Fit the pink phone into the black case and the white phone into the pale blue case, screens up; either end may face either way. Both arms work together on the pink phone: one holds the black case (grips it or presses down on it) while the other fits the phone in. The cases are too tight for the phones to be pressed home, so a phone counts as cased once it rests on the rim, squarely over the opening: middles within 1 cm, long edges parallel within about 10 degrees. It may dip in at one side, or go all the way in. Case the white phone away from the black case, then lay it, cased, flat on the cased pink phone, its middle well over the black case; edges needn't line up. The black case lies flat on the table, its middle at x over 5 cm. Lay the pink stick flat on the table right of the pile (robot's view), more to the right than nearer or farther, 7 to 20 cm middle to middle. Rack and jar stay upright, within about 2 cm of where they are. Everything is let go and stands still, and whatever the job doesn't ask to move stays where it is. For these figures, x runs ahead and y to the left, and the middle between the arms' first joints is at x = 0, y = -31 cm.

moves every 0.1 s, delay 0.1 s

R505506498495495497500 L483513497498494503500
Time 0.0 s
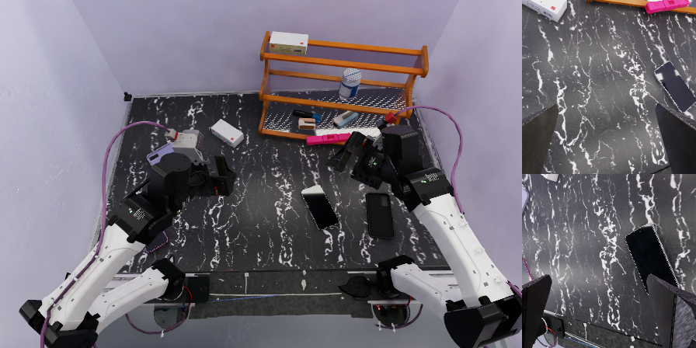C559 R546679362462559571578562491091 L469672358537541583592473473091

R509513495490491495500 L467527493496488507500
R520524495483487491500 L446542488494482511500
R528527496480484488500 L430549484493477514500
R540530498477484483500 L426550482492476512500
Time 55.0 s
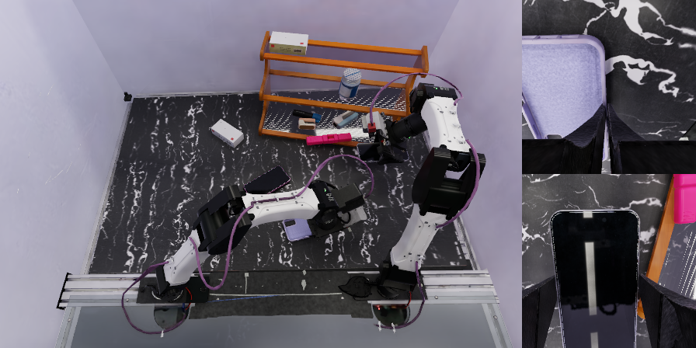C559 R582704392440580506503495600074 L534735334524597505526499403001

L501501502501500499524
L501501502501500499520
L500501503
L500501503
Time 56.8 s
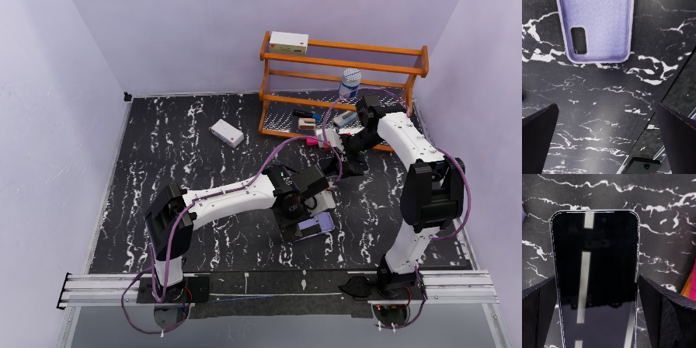C559 R549709382441581496488496599074 L506716334524597505526498404091

R440505487504496501490 L412493494498505498500
R445505491504497501490 L409494491497505499500
R460500496504498501490 L409496488496506499500
R471499499504499502490 L410498486495506500500
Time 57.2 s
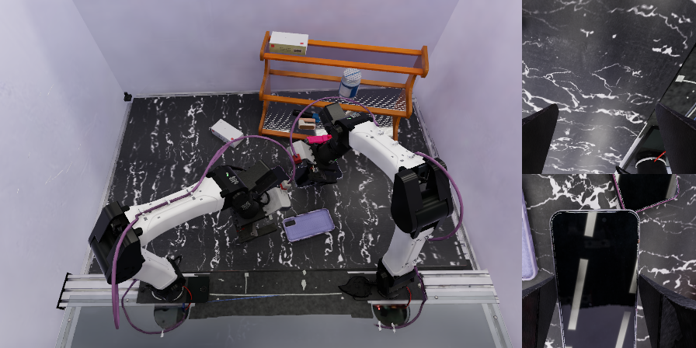C559 R529711376442581491479496598074 L478714334525597505528498404091

R485499498502499502490 L418498487495507499500
R492500497500499502490 L425498487495509498500
R494500497 L445498490496510498500
R495500498 L461499492497511498500
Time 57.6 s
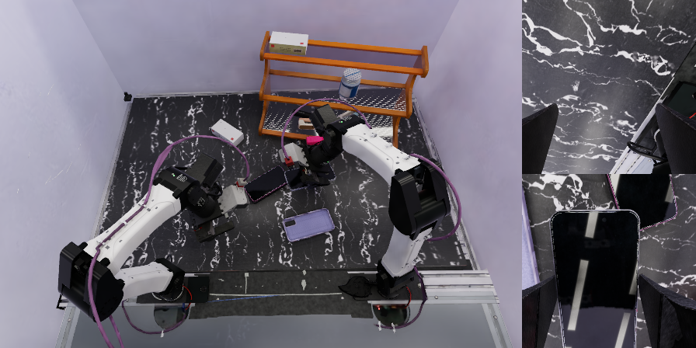C559 R526711375442581491479496598074 L452712335525597506532497405091

R495500498 L482500495499510499500
R495500498 L493501498500506499500
R495500497 L498501497500503499500
R494500497 L500501496
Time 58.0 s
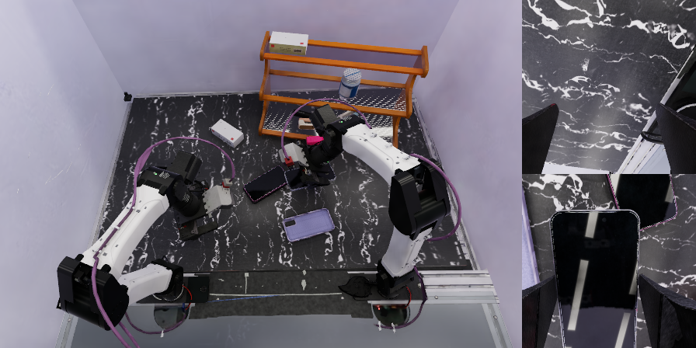C559 R526711375442581491479496598074 L445712335525597505526498404091

R495500498 L500501496
R496500498 L500501496
R496500499 L500501496
R496500498 L500501496
R496500498 L500501496
R496500498 L500501496
R496500498 L500501496
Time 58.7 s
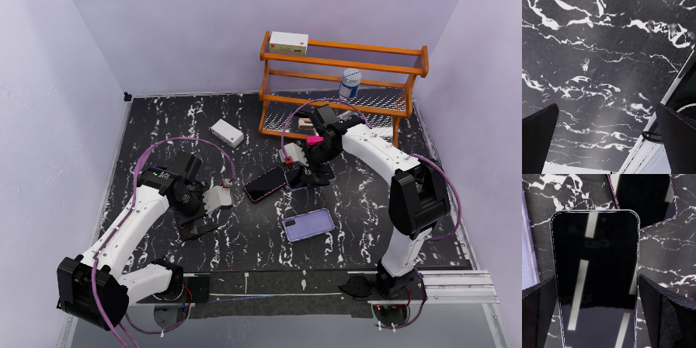C559 R526711375442581491479496598074 L444712335525597505526499403091

R496500499 L501501497
R496500499 L501500498
R496500499 L501500498
R496500499 L501500498
R496500498 L501500498
R497500499 L501500498
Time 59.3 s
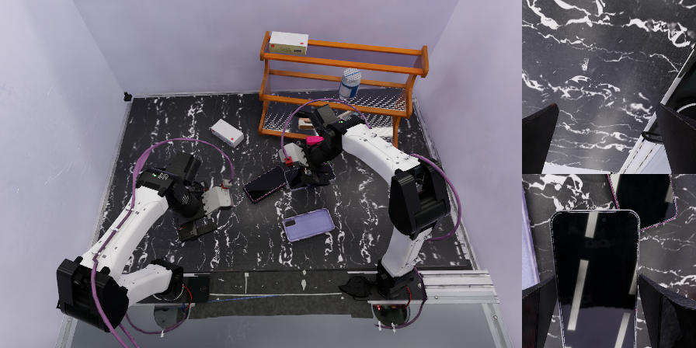C559 R525711375442581491479496598074 L444712335525597506525499403091

R498500499 L501500498
L501500498
hold
hold
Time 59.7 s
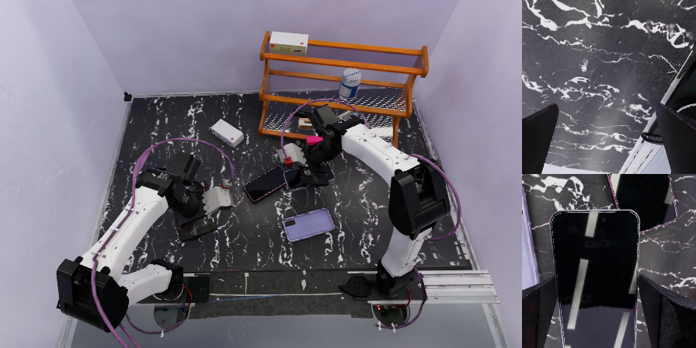C559 R525711375441580491478496598074 L445712335526596505525498403091

hold
hold
hold
hold
hold
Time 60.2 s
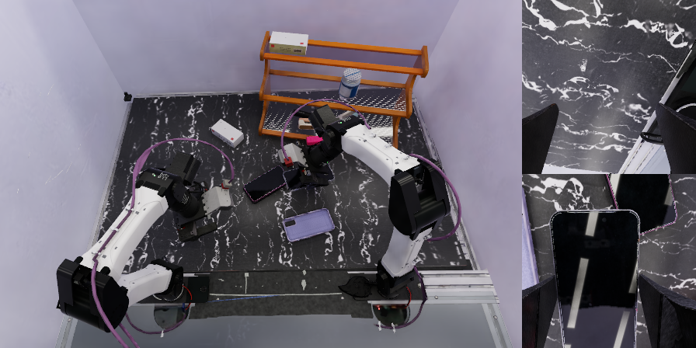C559 R525711375441580490478496598074 L444712335526596505525498403091

hold
hold
R501499490502501500490
R502499479
R505502457502503501490
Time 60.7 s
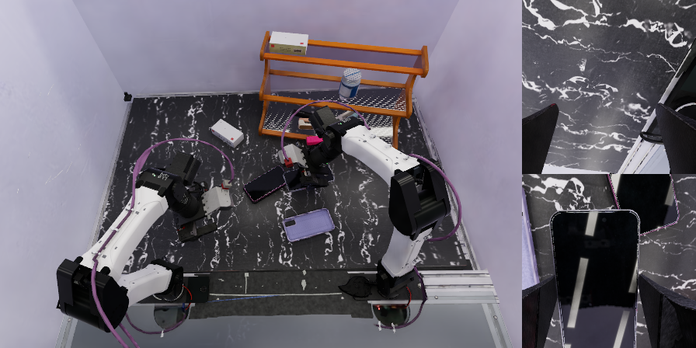C559 R525713373441580490479496598074 L444712334526596505525498403091

R506501445502505501490
R507504440502506501490
R507507443501507501490
R505516463502506500490
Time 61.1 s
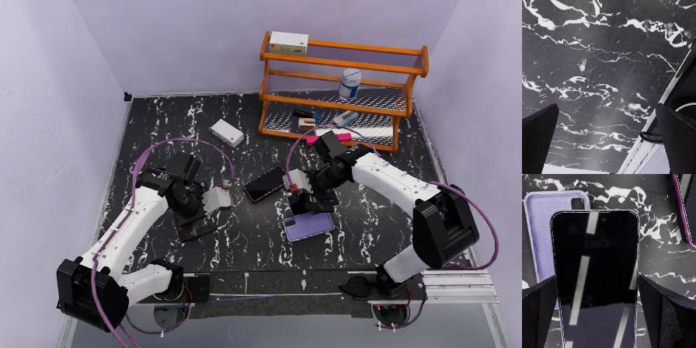C559 R527715352439579489479498598074 L444712334526596505525498403091

R505525480501506498490
R501526499502504499490
R498526509503503499490
R499517511503502499490
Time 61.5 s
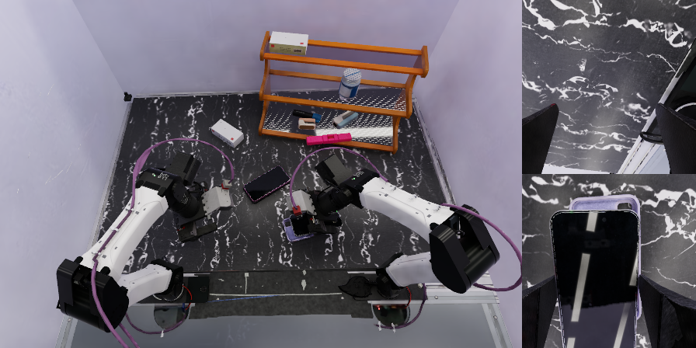C559 R528721341439578488481500598074 L444712334526596505525498403091

R501512508502501498490
R502507506501501497490
R503506505501501497490
R503506505501501497490
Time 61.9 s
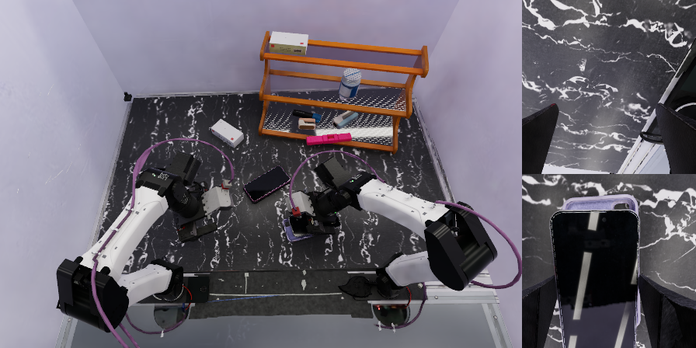C559 R528723342438578489482499598074 L444712334526596505525498403091

R503506505501501497490
R503506505501501497490
R503506505501501497490
R503506505501501497490
R503506505501501497490
R503504504
R502502503
R501500502
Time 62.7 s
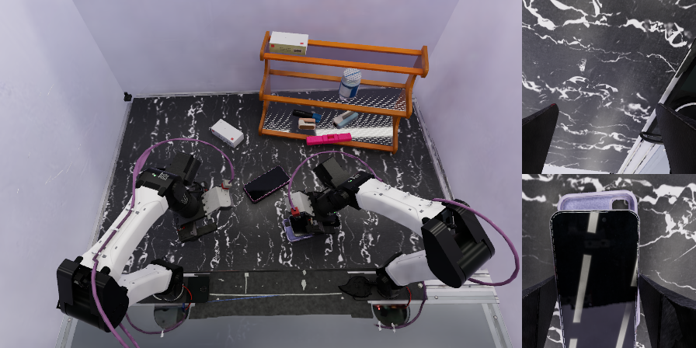C559 R528725343439579489482500598074 L444712334526596504525498403091

R501500502
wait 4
R492496505501499500490
R483493508502497501490
R481496506500495501490
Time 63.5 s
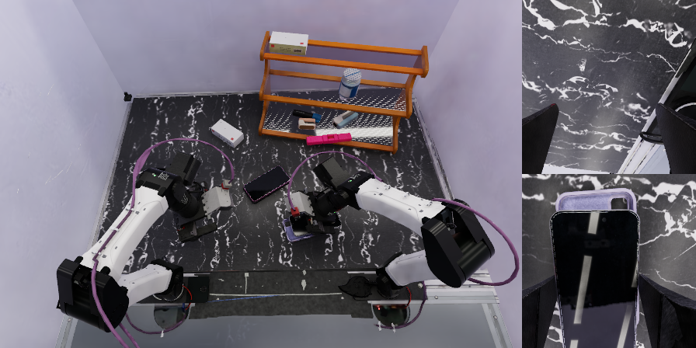C559 R528725343440580489482500598074 L444712334526596504525498403091

R480496505500495501490
R487498502500497501490
R493501499499498500490
R495498501
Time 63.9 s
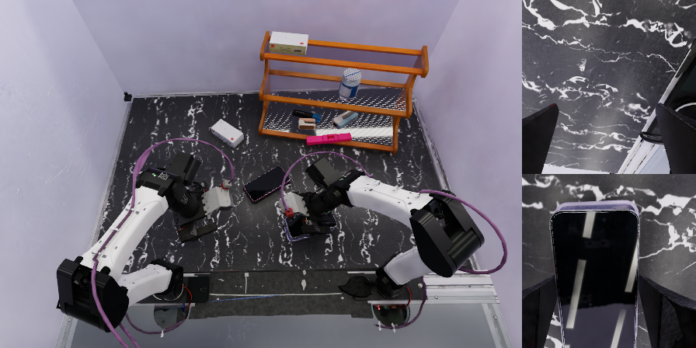C559 R526727343442580485479503598074 L444712334526596504525498403091

R495497502
R495496502
R495496502
R495495502
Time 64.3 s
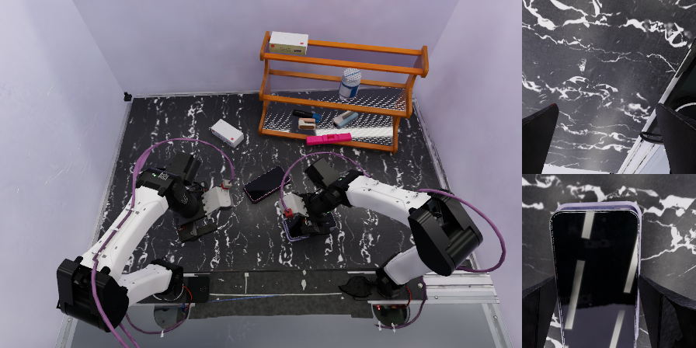C559 R526728343443581485479503598074 L444712334526596504525498403091

R495495502
R495495502
R495496502
R495495502
R495496502
R495496502
R495496502
R495495502
R495496502
R495495502
R496495502
R496496502
R496496502
R496495502
R496496502
R496496502
R496496502
R496496502
R496496502
R496496502
R497496502
R498497501
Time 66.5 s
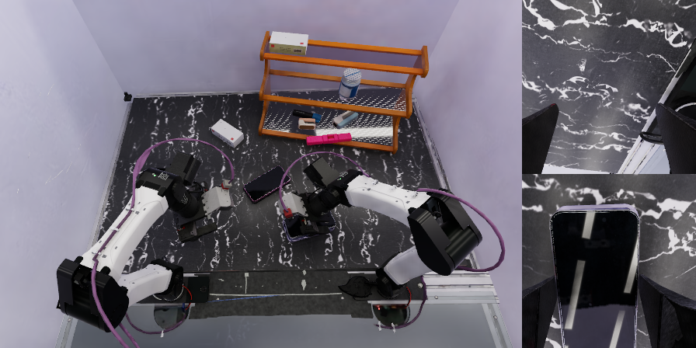C559 R525727343443581485478503598074 L444712334526596504525498403091

R499498499
hold
hold
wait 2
R500499499499500500519
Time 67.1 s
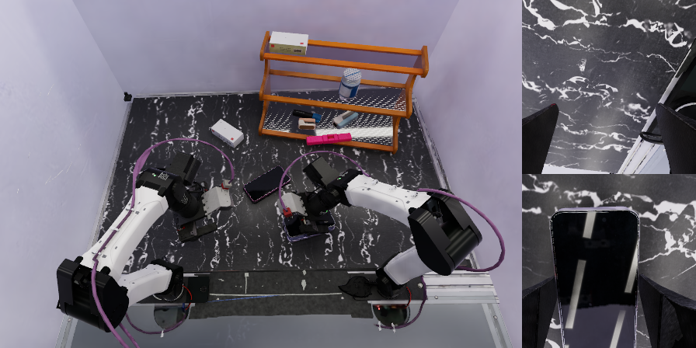C559 R524727343442580485478502598074 L444712334526596504525498403091

R500499499499500500519
R500499499499500500517
R501501498
R502502497
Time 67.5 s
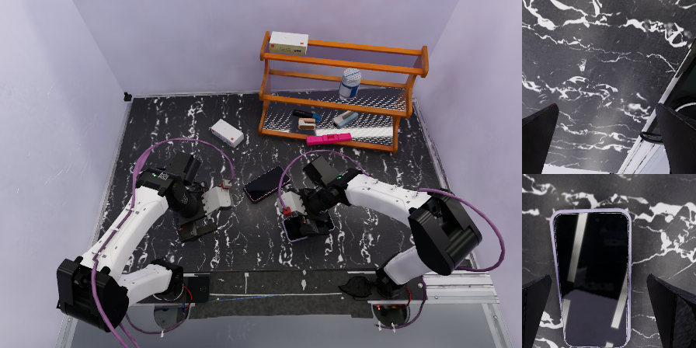C559 R524726344442580486478501598091 L444712334526596504525498403091

R502502497
R502502497
R502502497
R502502497
R502506497498500498500
R501511497497500497500
R502514497496500496500
R502515497495500496500
R501510499497499497500
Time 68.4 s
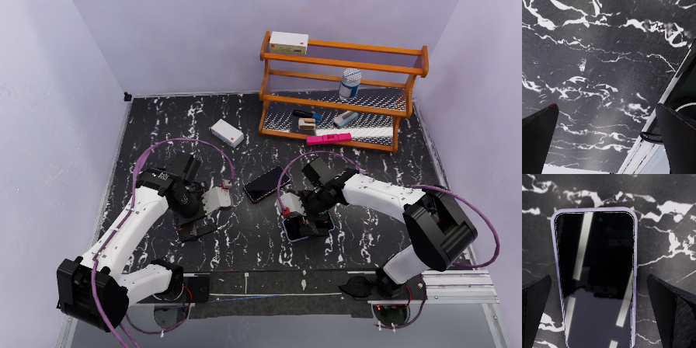C559 R524729343444581483478506597091 L444712334526596504525498403091

R500505500
hold
hold
hold
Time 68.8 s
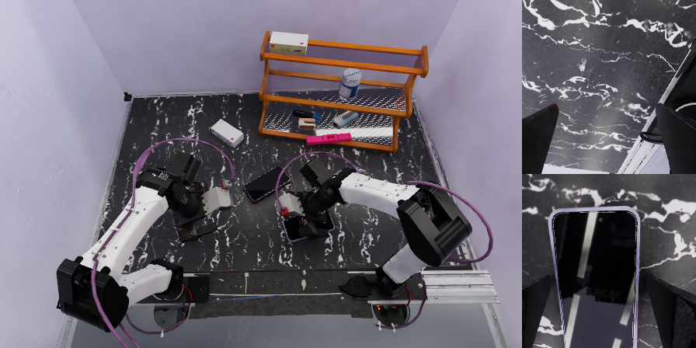C559 R524731343445581481478508597091 L444712334526596504525498403091

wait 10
R501501499500500500475
R501501499500500500475
R502501499500501499481
R502501500500501499490
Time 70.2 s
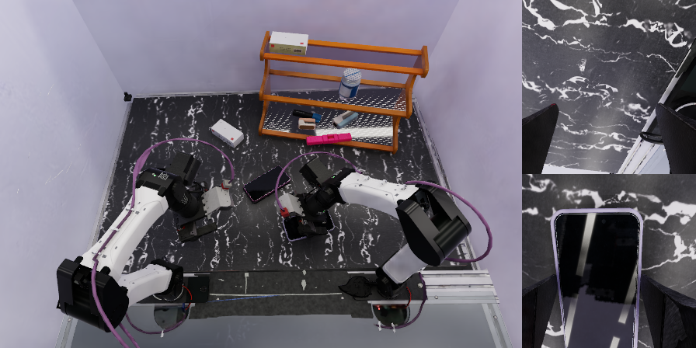C559 R524731343445581481477508597078 L444712334526596504525498403091

R502501500500501499490
R502501500500501499490
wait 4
R505487495499501498490
R510473490497501497490
R507454490497499498490
R501436493499498502490
R487431506501491506490
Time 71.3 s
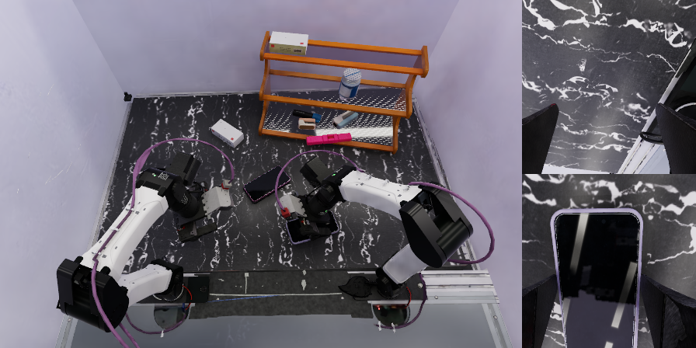C559 R526727340449583477478514597077 L444712334526596504525498403091

R480435512501485507490
R473451519500477506490
R469468522499472505490
R475481518499475504490
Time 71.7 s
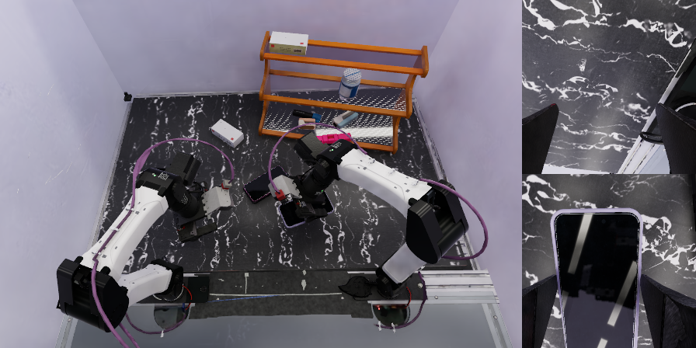C559 R519709348449582474466508594077 L444712334526596504525498403091

R482485512500479505490
R490485507503488505490
R492485507505495506490
R493486506504498506490
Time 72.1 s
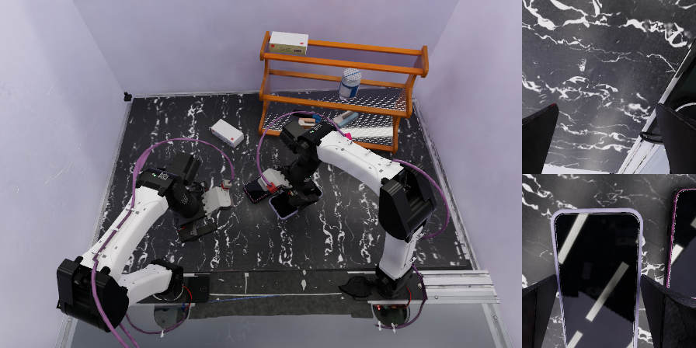C559 R514709355455583466450508586077 L444712334526596504525498403091

R494487505504499505490
R494487504503499505490
R494487504503499505490
R494487504503499505490
R494487504503499505490
R494487504503499505490
R495488503503499505490
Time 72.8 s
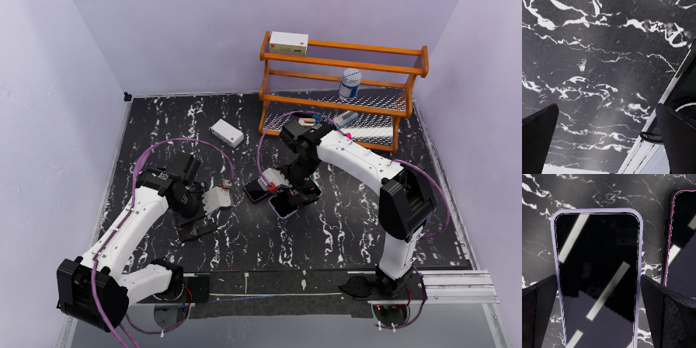C559 R513708355454583467450507586077 L444712334526596504525498403091

R496491501502499504490
R498493499501500503490
R498493499
R498493499
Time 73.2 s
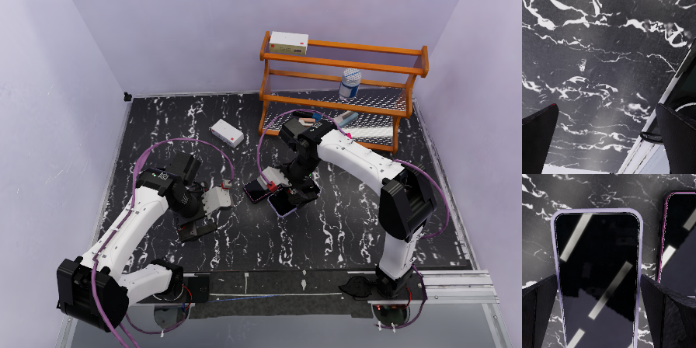C559 R513707356454582467449505586077 L444712334526596504525498403091

R498493499
R498493499
R498493499
R498493499
R498493499
R498494500
R499496500
hold
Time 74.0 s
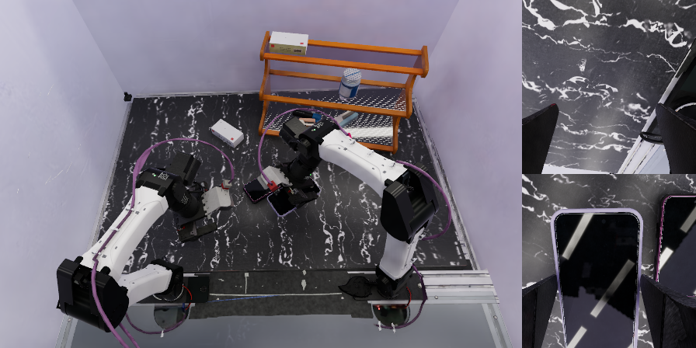C559 R512706355452582468449504586077 L444712334526596504525498403091

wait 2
R488504514502500501490
R476508527504499503490
R467516535501499501490
R464530537496499497490
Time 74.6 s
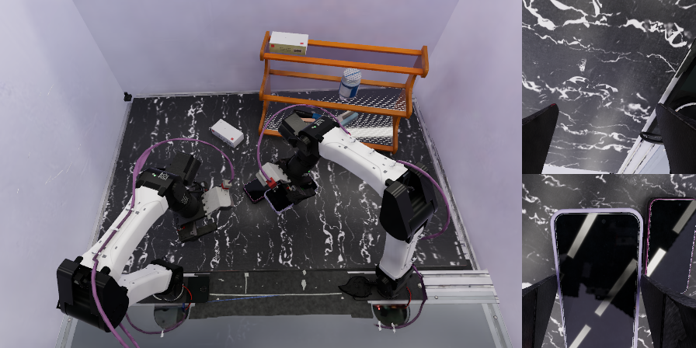C559 R509703359449581471449499586077 L444712334526596504525498403091

R464540536493498494490
R465541534493498494490
R473537529495499495490
R479533525497500497490
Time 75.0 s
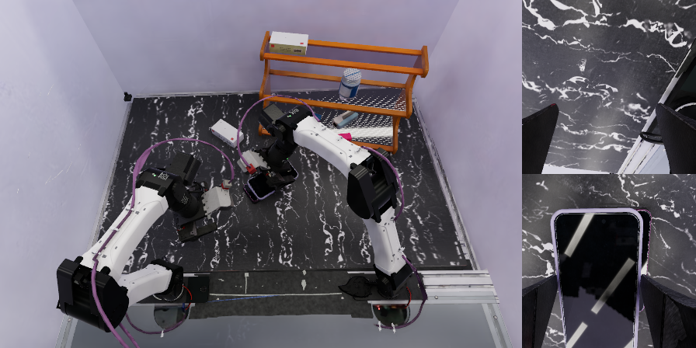C559 R496711373450581470448499585077 L444712334526596504525498403091

R490539513497500497490
R496546506497500497490
R501544500497500497490
R502543499497500497490
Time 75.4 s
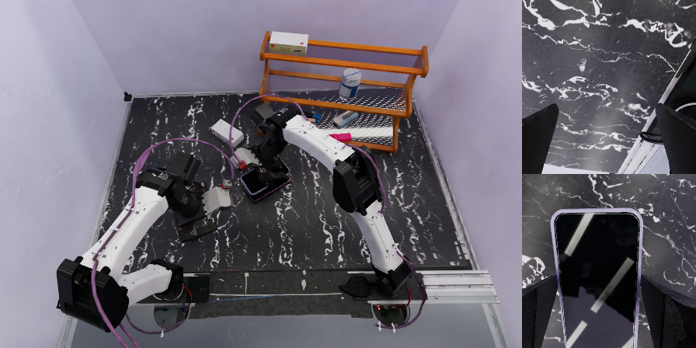C559 R491717379449581470447499585077 L444712334526596504525498403091

R503532497497500497490
R503521497496500497490
R504518496496500496490
R505518495496500496490
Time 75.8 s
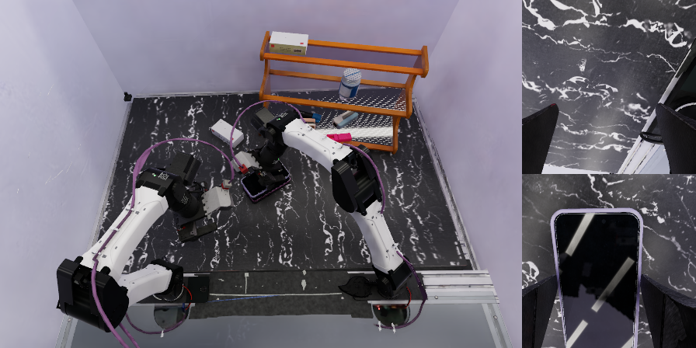C559 R491721379449581470447498585077 L444712334526596504525498403091

R504518495496500496515
R505518495496500496515
R505518495496500496513
R505518496496500496500
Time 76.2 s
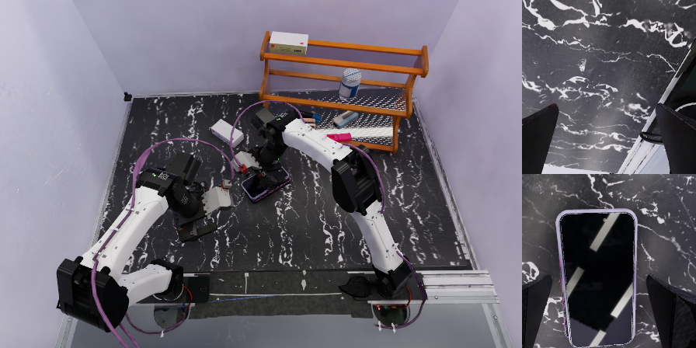C559 R491721379449581470447499585090 L444712334526596504525498403091

R505518496496500496500
R505518496496500496500
R505518496496500495500
R505518496496500495500
R505518496496500495500
R506518496496500495500
R505517496496500496500
R510502497496500495500
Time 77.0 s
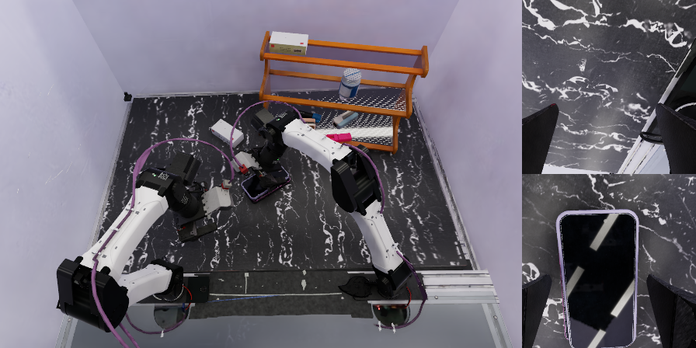C559 R491722378449581469447500585091 L444712334526596504525498403091

R515485499496500495500
R520466502497500494500
R524455504498500493500
R539463522508507494462
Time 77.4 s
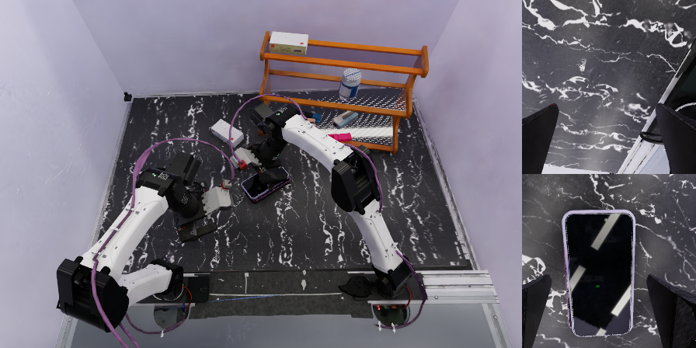C559 R491714379450581469447499585091 L444712334526596504525498403091

R553476538517514493462
R571498545523519490471
R576498555531522492500
R575497560535524493500
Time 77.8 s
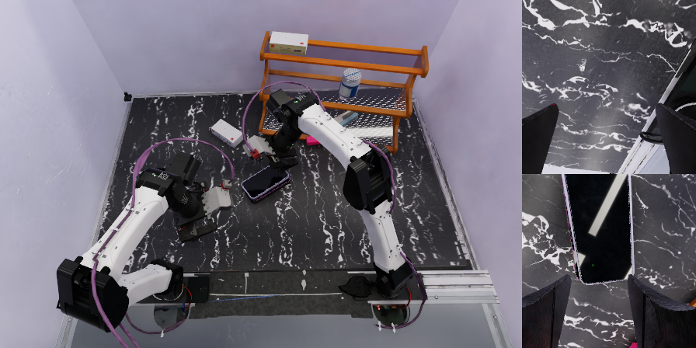C559 R506708385452586481456495589053 L444712334526596504525498403091

R572497565537525493500
R570500567537526491500
R572503566535528490500
R568501563533527490500
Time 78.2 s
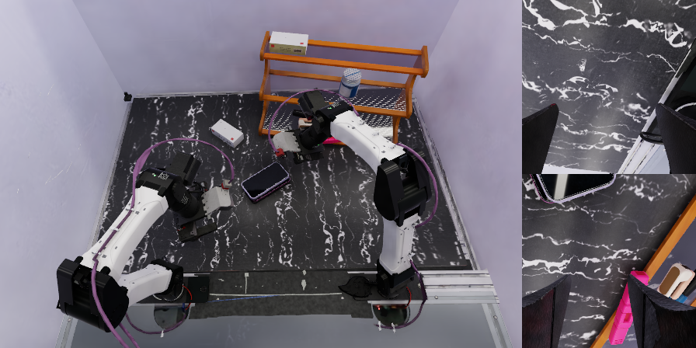C559 R528709398457589515474472592053 L444712334526596504525498403091

R564496561532527490500
R548491550527521493500
R535490539522517494500
R520491521514510497500
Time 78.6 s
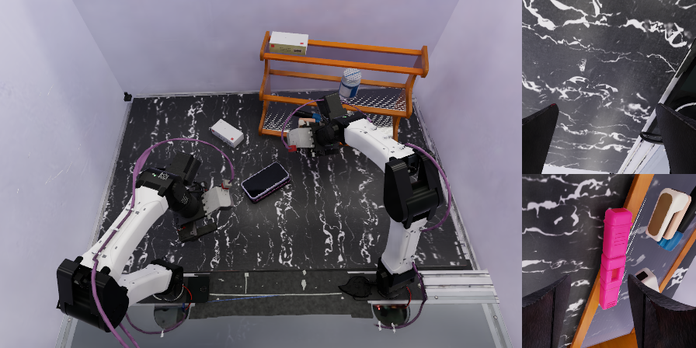C559 R544713411470586541488454588053 L444712334526596504525498403091

R511494508507505498500
R509496502504504499500
R509495501503504499500
R510495501503504499500
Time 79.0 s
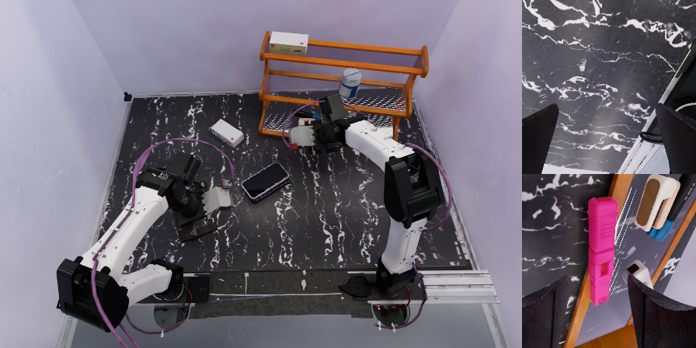C559 R545713414472584546490450586053 L444712334526596504525498403091

R510495501503504499500
R509495501503504499500
R509495501503504499500
R509495501503504499500
R509495501503504499500
R509495501503504499500
R509495501503504499500
R508495503503503499500
R506497504503502499500
R503499504
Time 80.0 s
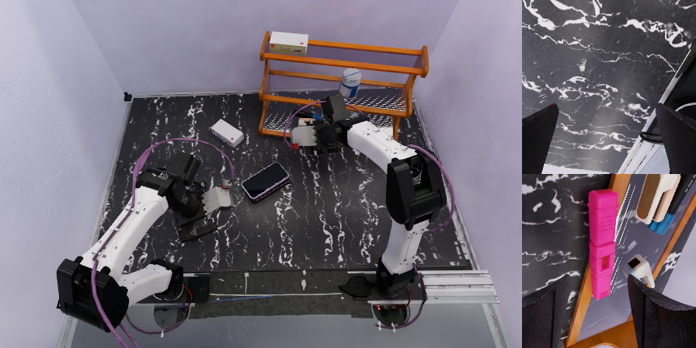C559 R547712413473584547492449586053 L444712334526596504525498403091

R503499503
R502499503
R502499503
R502499503
R502499503
R502499503
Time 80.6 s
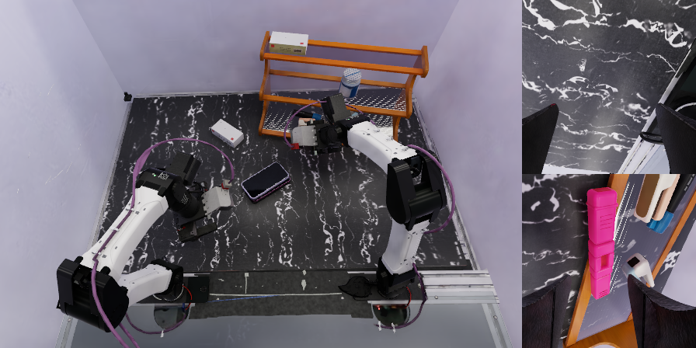C559 R547712413473584548492449586053 L444712334526596504525498403091

R502499503
R501499502
hold
hold
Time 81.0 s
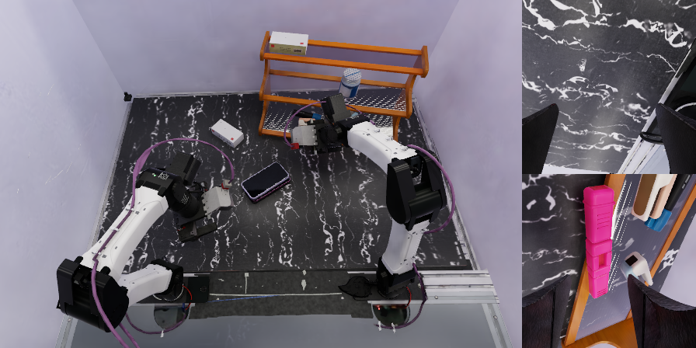C559 R547711414474583549492448585053 L444712334526596504525498403091

hold
hold
R501517506499502500500
R502533513499503500500
R500534523501503501500
